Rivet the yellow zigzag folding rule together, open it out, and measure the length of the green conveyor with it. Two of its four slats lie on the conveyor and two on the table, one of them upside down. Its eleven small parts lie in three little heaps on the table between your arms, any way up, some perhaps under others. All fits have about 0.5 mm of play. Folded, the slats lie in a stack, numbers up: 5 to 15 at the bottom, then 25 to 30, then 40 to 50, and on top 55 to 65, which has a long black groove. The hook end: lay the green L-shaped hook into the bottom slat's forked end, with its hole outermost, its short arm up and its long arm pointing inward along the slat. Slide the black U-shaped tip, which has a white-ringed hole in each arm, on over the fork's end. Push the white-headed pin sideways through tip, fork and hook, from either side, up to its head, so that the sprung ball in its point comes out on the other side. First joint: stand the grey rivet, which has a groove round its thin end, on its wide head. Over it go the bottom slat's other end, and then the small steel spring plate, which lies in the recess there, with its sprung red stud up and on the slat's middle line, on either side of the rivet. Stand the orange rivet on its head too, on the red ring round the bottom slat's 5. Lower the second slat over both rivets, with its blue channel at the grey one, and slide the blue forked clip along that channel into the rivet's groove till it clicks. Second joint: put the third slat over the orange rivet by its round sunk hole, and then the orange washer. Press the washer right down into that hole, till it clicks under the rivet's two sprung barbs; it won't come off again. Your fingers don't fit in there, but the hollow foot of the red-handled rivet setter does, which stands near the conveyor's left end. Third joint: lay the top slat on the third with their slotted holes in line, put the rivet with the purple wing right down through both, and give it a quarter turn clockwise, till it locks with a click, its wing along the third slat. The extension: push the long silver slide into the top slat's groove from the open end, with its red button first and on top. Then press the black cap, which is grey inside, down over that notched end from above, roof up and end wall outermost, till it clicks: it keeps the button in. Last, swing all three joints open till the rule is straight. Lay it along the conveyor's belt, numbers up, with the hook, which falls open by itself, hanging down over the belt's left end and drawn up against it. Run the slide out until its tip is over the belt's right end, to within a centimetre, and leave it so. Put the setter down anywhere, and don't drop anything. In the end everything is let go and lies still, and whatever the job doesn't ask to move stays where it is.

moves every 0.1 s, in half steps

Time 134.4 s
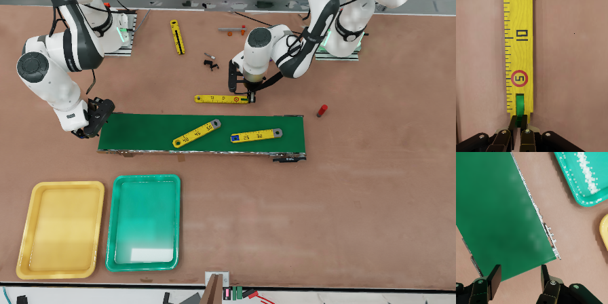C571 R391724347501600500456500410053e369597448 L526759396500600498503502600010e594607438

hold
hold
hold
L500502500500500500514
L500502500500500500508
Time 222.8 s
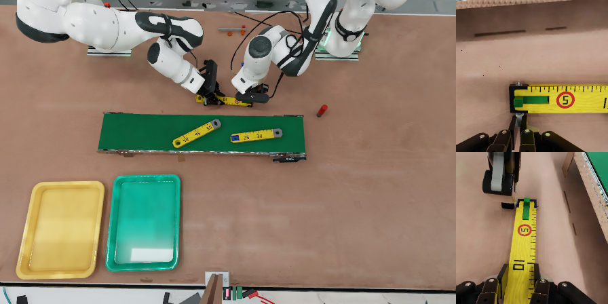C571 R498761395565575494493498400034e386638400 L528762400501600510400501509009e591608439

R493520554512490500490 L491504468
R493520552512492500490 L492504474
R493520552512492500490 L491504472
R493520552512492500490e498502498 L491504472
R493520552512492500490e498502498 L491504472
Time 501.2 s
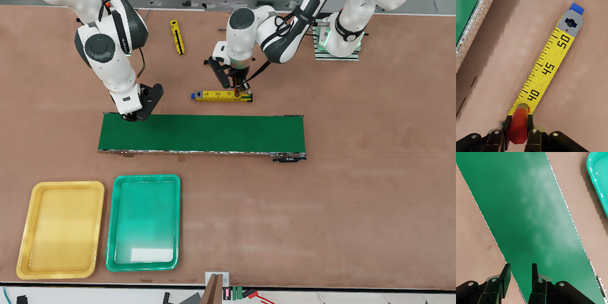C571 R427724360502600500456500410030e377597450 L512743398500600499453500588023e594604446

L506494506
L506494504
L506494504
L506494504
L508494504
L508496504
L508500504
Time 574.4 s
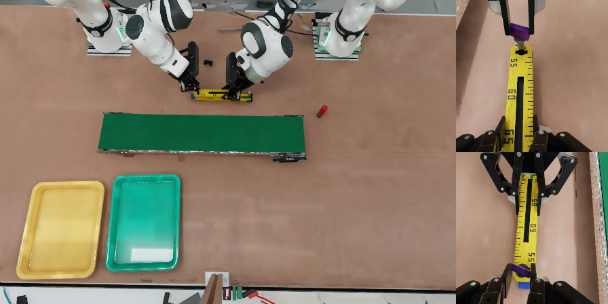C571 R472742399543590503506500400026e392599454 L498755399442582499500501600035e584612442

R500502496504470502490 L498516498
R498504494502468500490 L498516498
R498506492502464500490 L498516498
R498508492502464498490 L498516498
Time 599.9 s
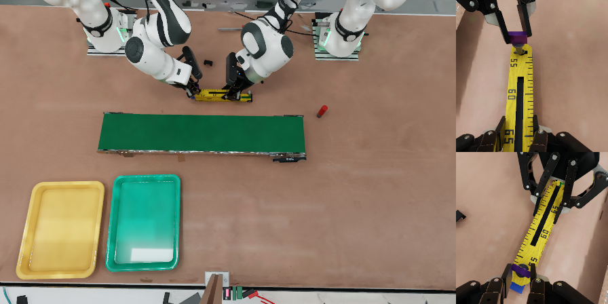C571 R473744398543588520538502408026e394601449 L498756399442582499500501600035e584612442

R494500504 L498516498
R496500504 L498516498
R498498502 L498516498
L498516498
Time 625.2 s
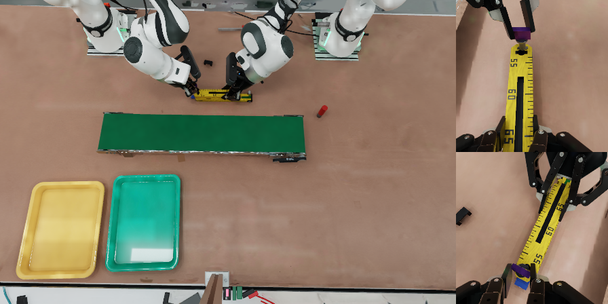C571 R471744399541588521540503408026e393601449 L498756399442581499500501600035e584612442

R510500496500494496490 L498516498
R510500496500494496490 L498516498
R510500496500494496490 L498516498
R508500496 L498516498
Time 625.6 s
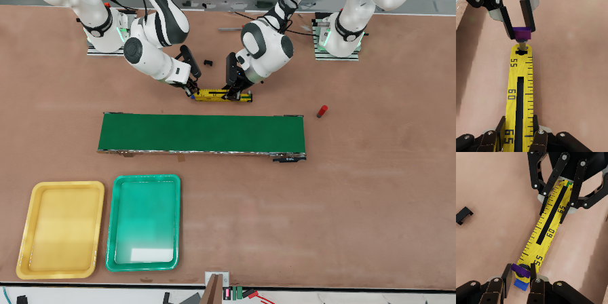C571 R471744399542588522542503410026e393601449 L498756399442581499500501600035e584612442

R506504496 L498516498
R504506498 L498516498
R504506498 L498516498
R504506498 L498516498
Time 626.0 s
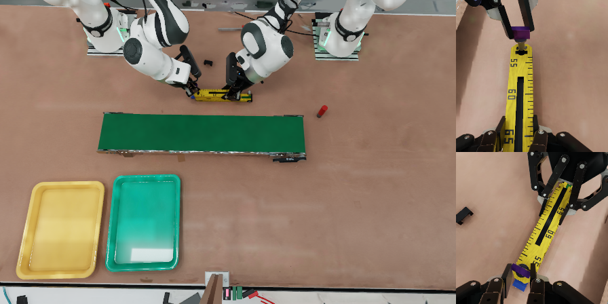C571 R472743399542588522544502410026e393601449 L498756399442581499500501600035e584612442

R504506498 L498516498
R504506498 L498516498
R504506500 L498516498
R502504500 L498516498
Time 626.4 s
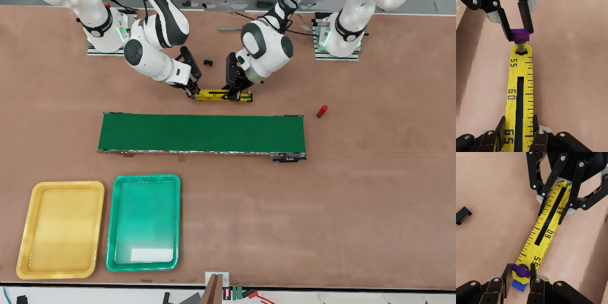C571 R472744399542588523543502410026e394601449 L498756399442581499500501600035e584612442

L498516498
L498516498
L498516498
L498516498
R502498500 L498516498
R502500500 L498516498
L498516498
L498516498
L498516498
L498516498
L498516498
L498516498
L500516498
L498516498
R500504500 L500516498
R500508500 L498516498
R500508500 L498516498
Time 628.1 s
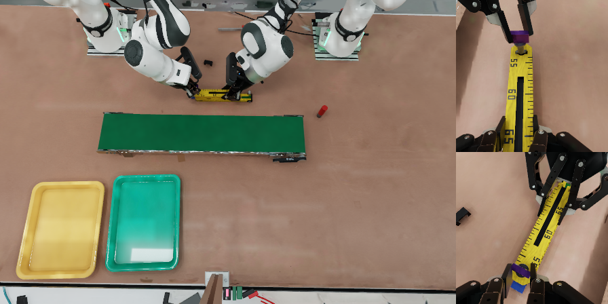C571 R472745399543588523543502410026e394602449 L498756399442581499500501600035e584612442

R500508500 L498516498
R500506498 L498516498
R502504498 L498516498
L498516498
L498516498
L498516498
L500516498
L498516498
L498516498
R500492498 L498516498
R498480498 L498516498
R498480498 L498516498
R498480498 L498516498
R498486498 L498516498
R498492498 L498516498
R498492498 L498516498
R498492498 L498516498
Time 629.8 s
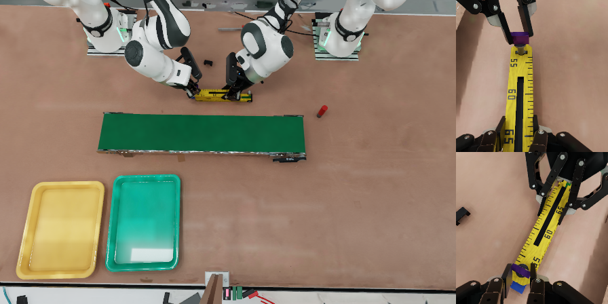C571 R472745399543588522543502410026e394602448 L498756399442581499500501600035e584612442

R498494498 L498516498
R496496502 L500516498
R494496504 L500516498
R492498504 L498516498
R492498504 L500516498
R492498504 L498516498
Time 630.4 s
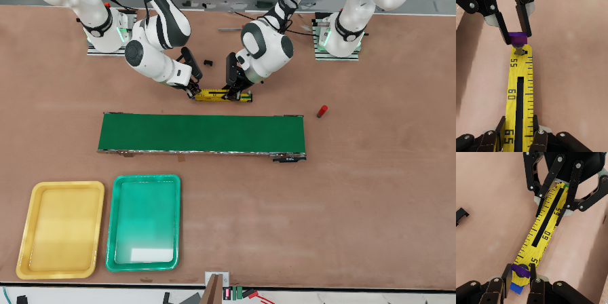C571 R473744398543588522543502410026e394602448 L498756399442581499500501600035e584612442

R492498504 L498516498
R494498504 L498516498
R494496504 L498516498
R494496504 L498516498
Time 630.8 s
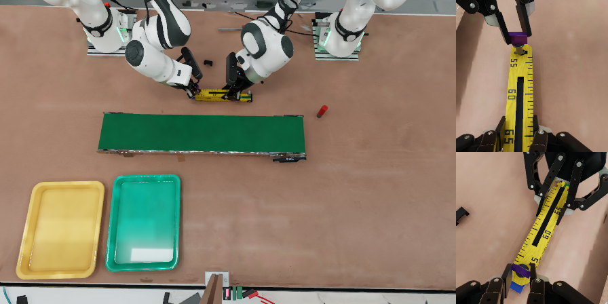C571 R473745398542588522543502410026e394602448 L498756399442581499500501600035e584612442

R494496504 L500516498
R496496504 L500516498
R496496502 L498516498
R498496502 L498516498
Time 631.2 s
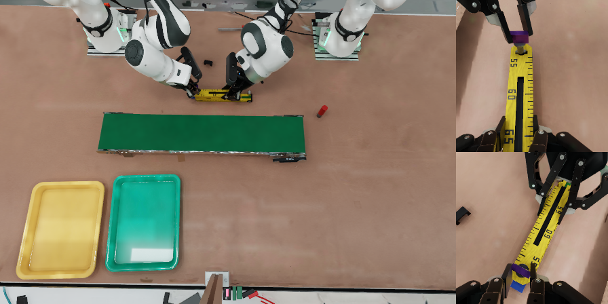C571 R472744399542588522543502410026e394601449 L498756399442581499500501600035e584612442

R498496500 L500516498
L498516498
L498516498
L500516498
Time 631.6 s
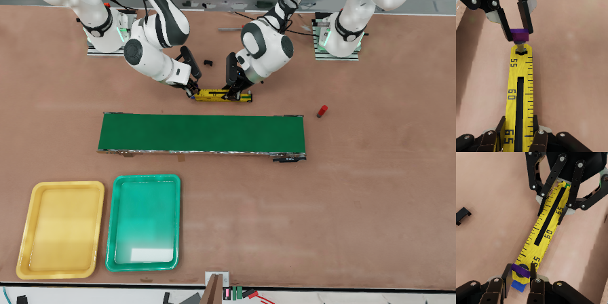C571 R472744399542588522543502410026e394601449 L498756399442581499500501600035e584612442

L498516498
L498516498
R502502500 L498516498
R504504500 L498516498
R504504500 L498516498
R504504500 L500516498
R504504500 L498516498
R504504500 L498516498
R504504500 L500516498
R504504500 L498516498
R504504500 L500516498
R504504500 L500516498
R504504500 L498516498
R504504500 L498516498
R504504500 L498516498
R502504498 L498516498
R502504498 L498516498
R502504498 L500516498
R502504498 L500516498
R504502498 L498516498
R504500496 L500516498
R504500496 L500516498
R504498496 L500516498
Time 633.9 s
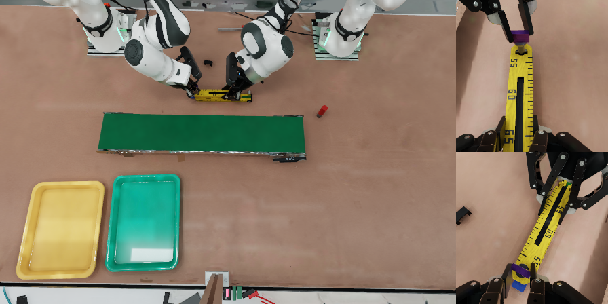C571 R472744399542588522543502410026e394601449 L498756399442581499500501600035e584612442

L500516498
L498516498
L498516498
L498516498
L500516498
R500504500 L500516498
R500508500 L498516498
R500508500 L500516498
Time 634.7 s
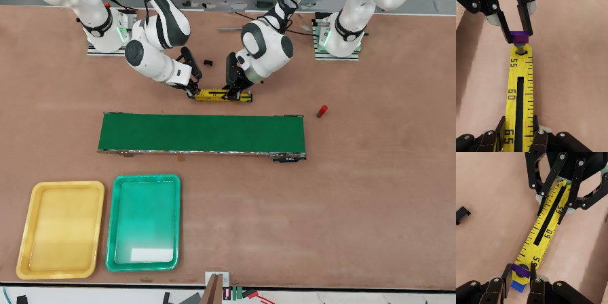C571 R472745399542588523543503410026e394602448 L498756399442581499500501600035e584612442

R500506500 L500516498
L500516498
L500516498
L500516498
L500516498
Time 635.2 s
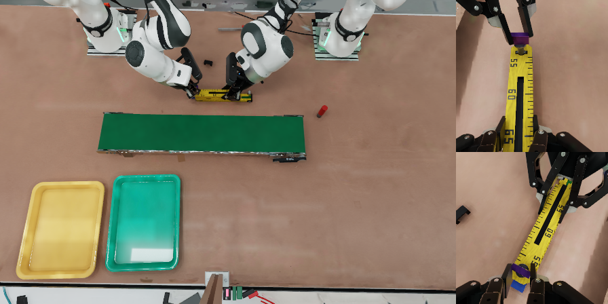C571 R472745399542588523543503410026e395602448 L498756399442581499500501600035e584612442

L498516498
L500516498
R502502498 L500516498
L498516498
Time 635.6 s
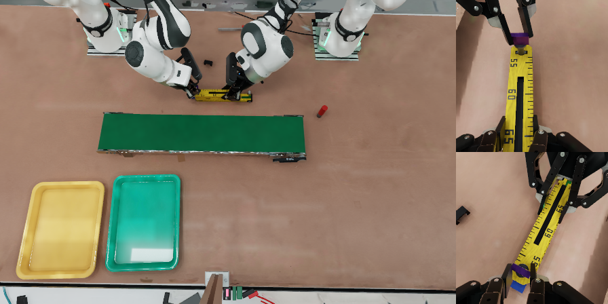C571 R472746399542588523543503410026e395602448 L498756399442581499500501600035e584612442

L500516498
L498516498
L498516498
L498516498
L498516498
L498516498
L498516498
L498516498
R500490500 L498516498
R500478500 L498516498
R500478500 L498516498
R500478500 L498516498
R500484500 L498516498
R500490500 L498516498
R500492500 L498516498
R500492500 L498516498
R500492500 L498516498
R500492500 L498516498
R500492500 L498516498
R500492500 L498516498
R500492500 L498516498
R500492500 L498516498
R500492500 L498516498
R500492500 L498516498
R500492500 L498516498
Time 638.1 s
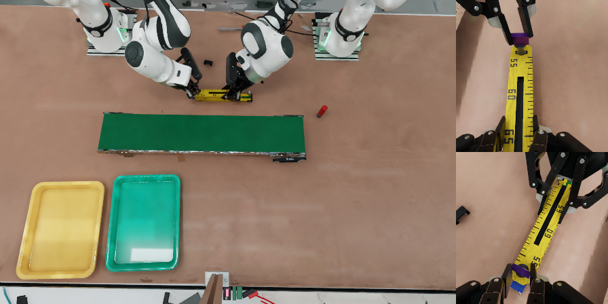C571 R472745399542588523543502410026e395602448 L498756399442581499500501600035e584612442

R500488500 L498516498
R500486500 L498516498
R500488500 L498516500
R494498504 L498516500
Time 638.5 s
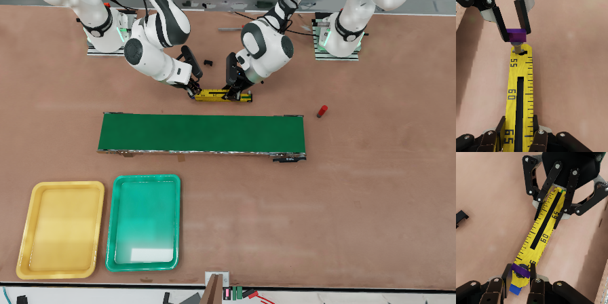C571 R474742398544587521543500410026e393601449 L498756399442581499500501600035e584612442

R486510506 L498516500
R484518508504502506490 L498516500
R482520510504502506490 L498516500
R482520510504500506490 L498516500
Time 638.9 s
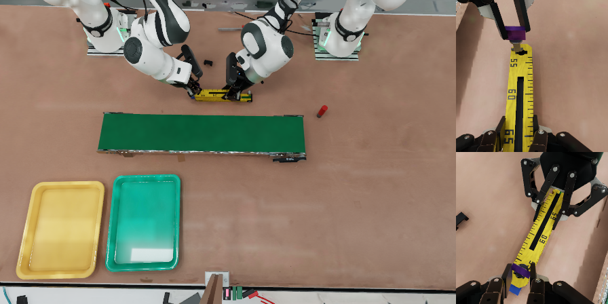C571 R474742398544587521543501410026e393601449 L498756399442581499500501600035e584612442

R484518508 L498516500
R490514504 L498516500
R496510500 L498516500
R500506498 L498516500
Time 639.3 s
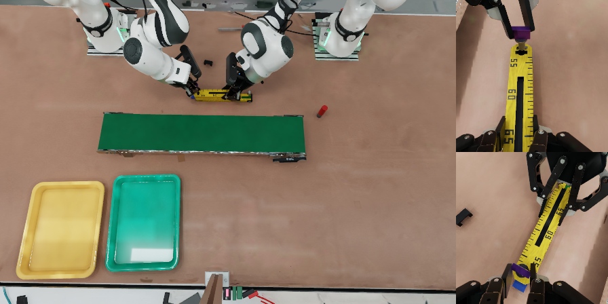C571 R472743399542588522543502410026e393601449 L498756399442581499500501600035e584612442

R502504496 L498516500
R502502496 L498516500
R504502496 L498516500
R506500496 L498516500
R506500496 L498516500
R506498496 L498516500
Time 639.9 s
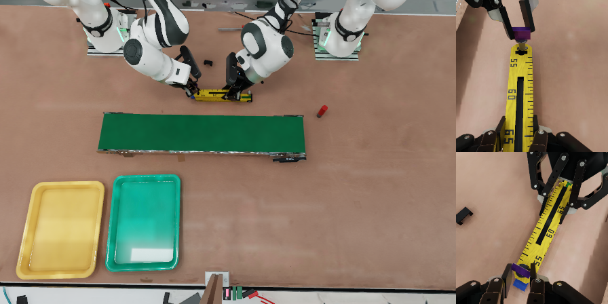C571 R472744399542588523543503410026e393601449 L498756399442581499500501600035e584612442

R506498496 L498516500
R504500498 L498516500
L498516500
L498516500
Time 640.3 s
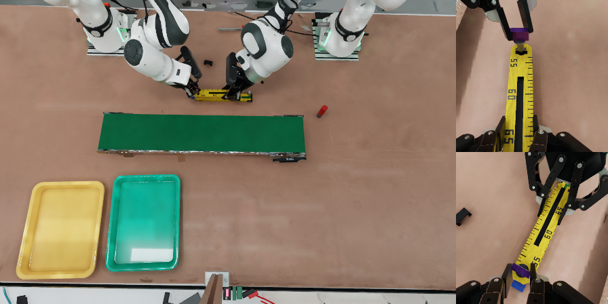C571 R472744399542588523543503410026e393601449 L498756399442581499500501600035e584612442

L498516500
L498516500
L498516500
L498516500
R502502500 L498516500
R504506498 L498516500
R504506498 L498516500
R504506498 L498516500
R502504500 L498516500
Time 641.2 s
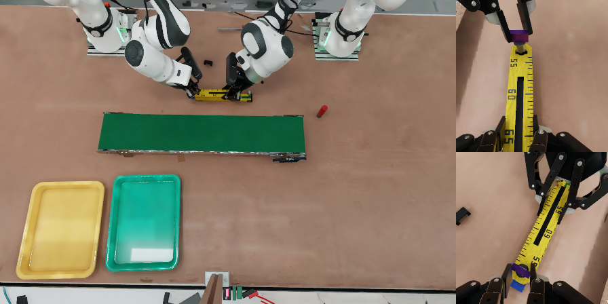C571 R472744398542588523543503410026e394602448 L498756399442581499500501600035e584612442

L498516500
L498516500
L498516500
L498516500
L498516500
L498516500
R502498500 L498516500
L498516500
L498516500
L498516500
L498516500
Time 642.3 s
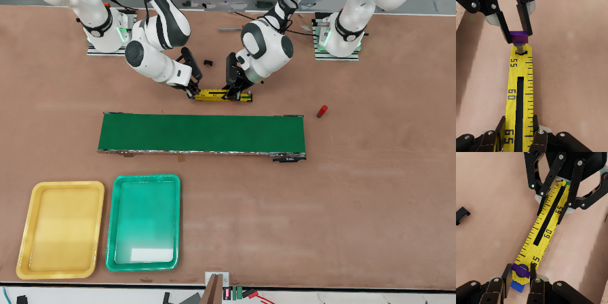C571 R472745398542588523543503410026e394602448 L498756399442581499500501600035e584612442

L498516500
L498516500
L498516500
L498516500
R500504500 L498516500
R500508500 L498516500
R500508500 L498516500
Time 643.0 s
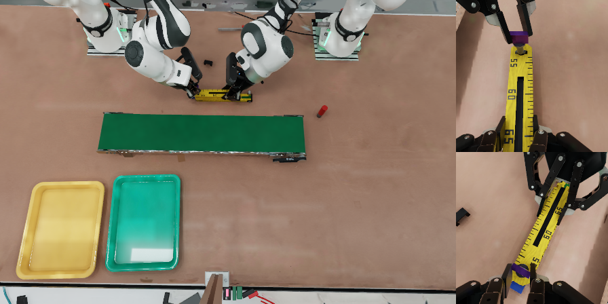C571 R473744398543588523543503410026e394602448 L498756399442581499500501600035e584612442

R498508500 L498516500
R498508500 L498516500
R498506500 L498516500
R498506500 L498516500
R498506500 L498516500
R498506498 L498516500
R498506498 L498516500
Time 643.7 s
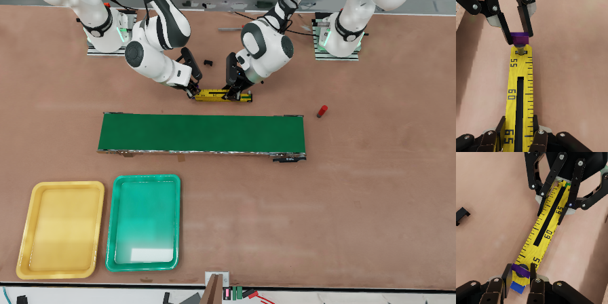C571 R473745399543588523543503410026e395602448 L498756399442581499500501600035e584612442

R500504498 L498516500
R500504498 L498516500
R500504498 L498516500
R498504498 L498516500
R498504498 L498516500
R498504498 L498516500
R498504498 L498516500
R498492500500498500490 L498516500
R498480500500494502490 L498516500
R498480500500494502490 L498516500
R498480500500494502490 L498516500
R496486502 L498516500
R496494504 L498516500
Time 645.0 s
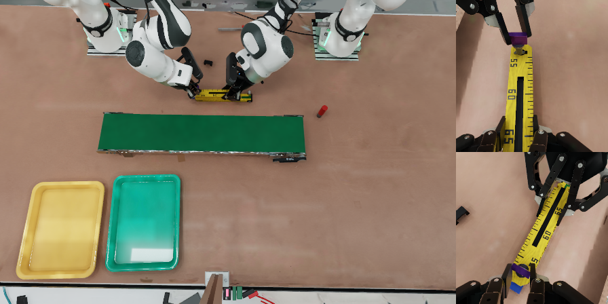C571 R473744398542588523544502410026e395602448 L498756399442581499500501600035e584612442

R496500504 L498516500
R496504504 L498516500
R496502504 L498516500
R498500504 L498516500
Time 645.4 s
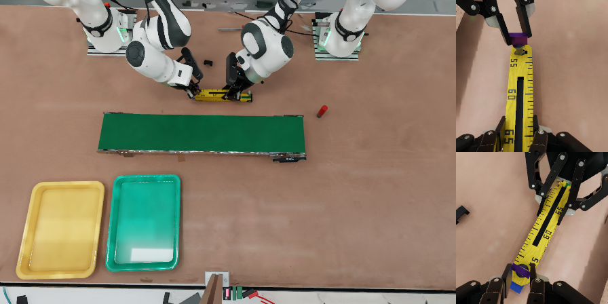C571 R473745398542588523545502411026e395602448 L498756399442581499500501600035e584612442

R498500504 L498516500
R498500504 L498516500
R498500504 L498516500
R498500504 L498516500
R498500504 L498516500
R496500502 L498516500
R496500502 L498516500
L498516500
L498516500
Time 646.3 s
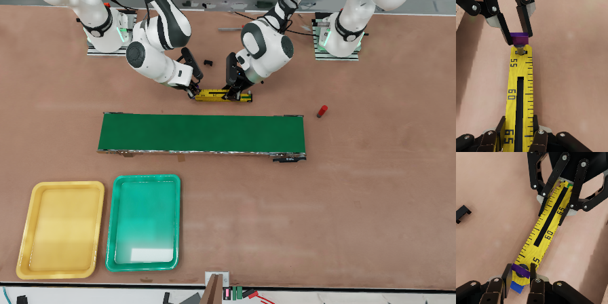C571 R473745398541588524546503411026e395602448 L498756399442581499500501600035e584612442

L498516500
L498516500
L498516500
R498490500 L498516500
R496480500 L498516500
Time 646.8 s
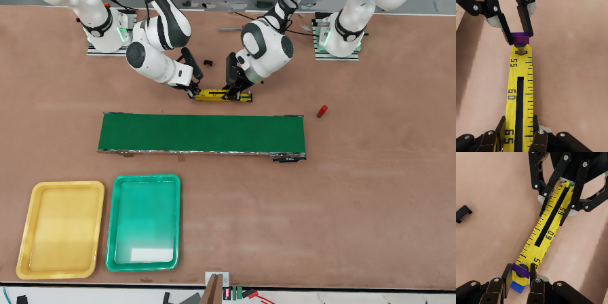C571 R472745399541588524546503411026e395602448 L498756399442581499500501600035e584612442

R498480498 L498516500
R500480498 L498516500
R502486500 L498516500
R502492500 L498516500
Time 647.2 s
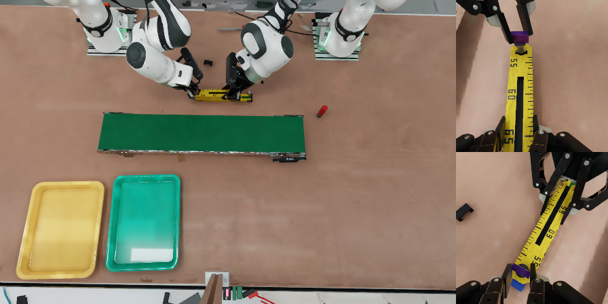C571 R472745399540588525547503412026e395602448 L498756399442581499500501600035e584612442

R502498500 L498516500
R502500500 L498516500
L498516500
L498516500
L498516500
L498516500
L498516500
L498516500
L498516500
L498516500
L498516500
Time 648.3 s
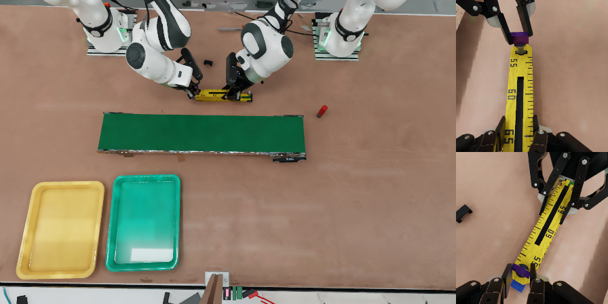C571 R472745399541588525545504411026e395602448 L498756399442581499500501600035e584612442

L498516500
L498516500
L498516500
L498516500
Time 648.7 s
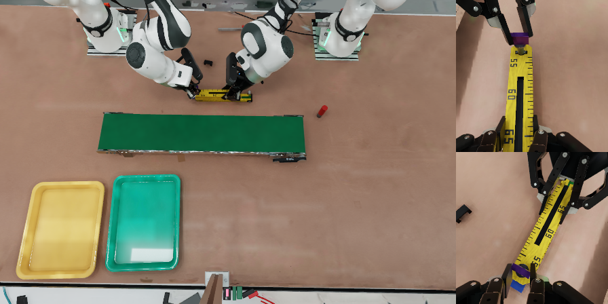C571 R472745399541588524545503411026e395602448 L498756399442581499500501600035e584612442

L498516500
L498516500
L498516500
R502500500 L498516500
R502504500 L498516500
R502508500 L498516500
R502512500 L498516500
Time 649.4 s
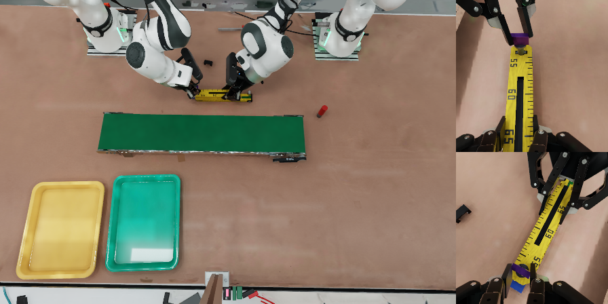C571 R472745399541588524545503411026e395602448 L498756399442581499500501600035e584612442

R502516500 L498516500
R502518500 L498516500
R502522500 L498516500
R502524500 L498516500
